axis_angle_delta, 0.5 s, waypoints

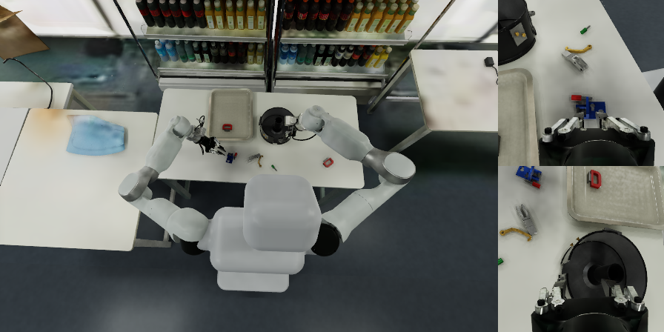R 551 -128 153, 27 31 -91, 95 4 30, 56. L 456 185 51, -14 -62 -77, -98 22 0, 20. Camera -42 17 1303, 32 2 -95, 3 -100 -1

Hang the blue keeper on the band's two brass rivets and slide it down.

right position: -4.1 -1.5 -3.9; rotation: 0.85 0.16 -0.51 33.9; gripper: 5.6
left position: 0.0 0.0 0.0; rotation: 1.00 0.03 0.00 0.1; gripper: 1.9
